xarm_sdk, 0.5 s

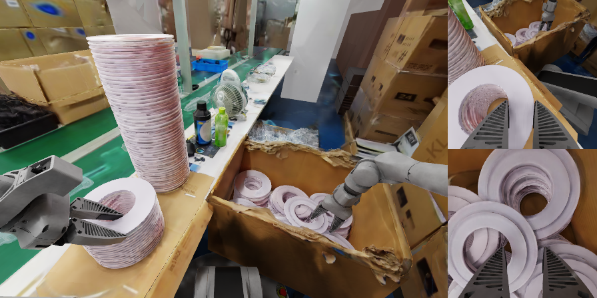R 344 -425 -196, 5 9 -99, -66 -75 -10, 75. L 115 265 148, 32 -44 -84, -84 -54 -4, 50. Base. Camera -113 25 543, 81 -1 -59, 0 -100 2
right.set_servo_cartesian([344.0, -424.7, -196.1, -174.1, 1.3, -41.1])
right.set_gripper_position(533)
left.set_servo_cartesian([115.3, 265.1, 148.2, -177.6, -32.4, -58.5])
left.set_gripper_position(355)
base.move(0.0, 0.0, 0.0)

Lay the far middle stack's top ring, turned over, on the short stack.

right.set_servo_cartesian([342.0, -424.6, -197.4, -174.3, 1.2, -41.1])
right.set_gripper_position(286)
left.set_servo_cartesian([116.0, 264.9, 147.8, -177.7, -32.4, -58.4])
left.set_gripper_position(466)
